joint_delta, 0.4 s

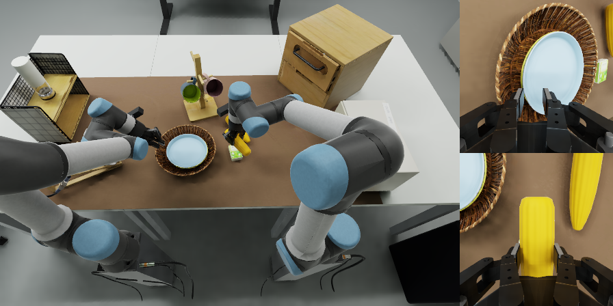R joints -158 -79 112 -123 -90 -13, 423 -77 124, -1 0 -100, 57 -82 0, 39. L joints -197 -85 134 -151 -120 -25, 421 264 110, 2 -54 -84, 6 -84 54, 26. Camera -193 -9 1022, 52 -3 -85, -4 -100 1

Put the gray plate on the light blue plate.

R500500500500500500461 L501496500502501500501
